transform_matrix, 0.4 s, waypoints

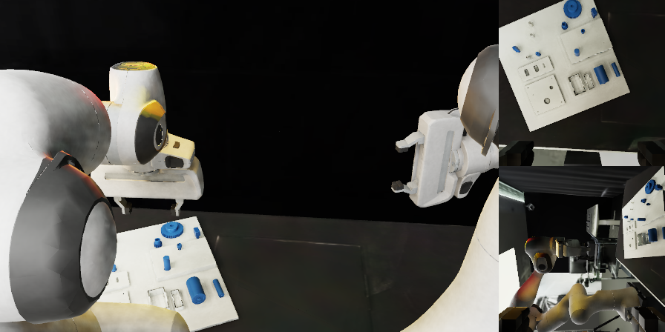R 383 -225 388, -26 96 -9, 4 -9 -100, 78. L 326 243 319, -1 1 -100, 0 -100 -1, 78. Camera -387 31 880, 84 3 -54, 4 -100 0
right matrix: 0.966 0.037 -0.256 0.383 0.258 -0.088 0.962 -0.225 0.013 -0.995 -0.094 0.388; gripper: 0.078
left matrix: 1.000 -0.004 -0.012 0.326 -0.004 -1.000 0.012 0.243 -0.012 -0.012 -1.000 0.319; gripper: 0.078

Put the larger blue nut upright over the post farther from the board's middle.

right matrix: 0.933 0.033 -0.358 0.396 0.360 -0.098 0.928 -0.287 -0.005 -0.995 -0.104 0.551
